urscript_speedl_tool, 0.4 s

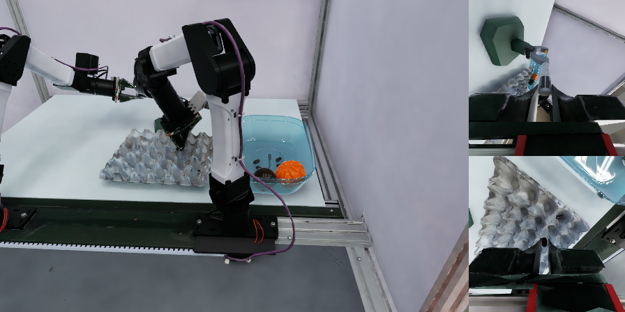R -150 466 776, 34 91 23, 46 5 -89, 12. L -324 420 1041, 94 25 24, 17 -93 33, 24. Camera 565, 0 55 84, 100 0 0

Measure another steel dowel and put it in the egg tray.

speedl(in_tool([0.000, -0.001, 0.002, -0.01, 0.00, 0.00]), a=5) # right
rq_move(255) # right
speedl(in_tool([0.002, 0.000, 0.000, 0.00, 0.00, 0.00]), a=5) # left
rq_move(255) # left
